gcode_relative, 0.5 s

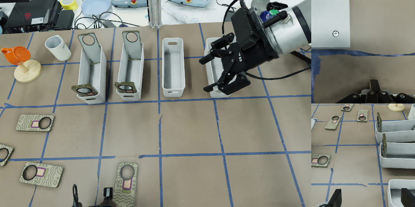R 481 -127 301, 0 71 -71, 100 0 0, 87. L 159 185 19, 18 26 -95, 98 -1 18, 0. Camera 224 -14 693, 42 4 -91, -2 -100 -5

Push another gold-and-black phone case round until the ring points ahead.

T1 G91 G1 X0.0 Y0.0 Z0.0 A0.0 B0.0 C0.0 S87.6
T2 G91 G1 X-0.6 Y-0.4 Z1.8 A0.0 B-0.1 C-0.2 S0.2
